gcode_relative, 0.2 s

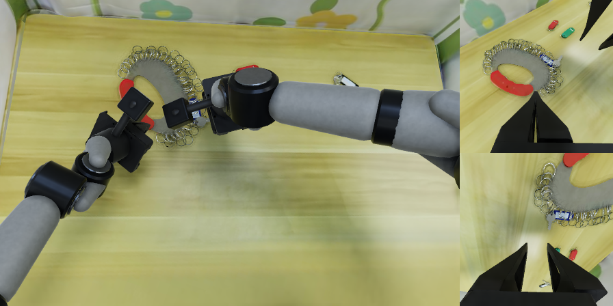R 441 94 89, -1 1 -100, 98 19 -1, 35. L 440 244 68, 50 -49 -72, -70 -72 1, 0. Camera 211 176 767, 23 -13 -96, -10 -99 11

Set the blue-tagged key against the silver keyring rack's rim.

T1 G91 G1 X-0.3 Y0.5 Z0.6 A0.1 B0.1 C0.1 S35.3
T2 G91 G1 X-1.2 Y1.4 Z-1.8
